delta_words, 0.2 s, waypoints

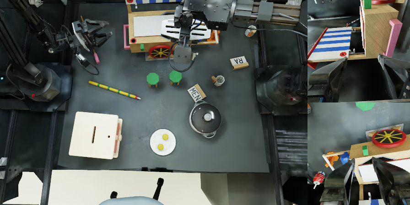R 99 652 372, 6 99 11, -99 4 14, 31. L -178 690 443, 97 -2 25, 1 100 4, 59. Camera 818, -1 97 22, 100 1 0

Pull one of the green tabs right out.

R left 2 away 4 tipaway 3 ccw 9 tipleft 2 close 1 L left 2 down 7 near 2 tipnear 2 tipleft 1 open 1
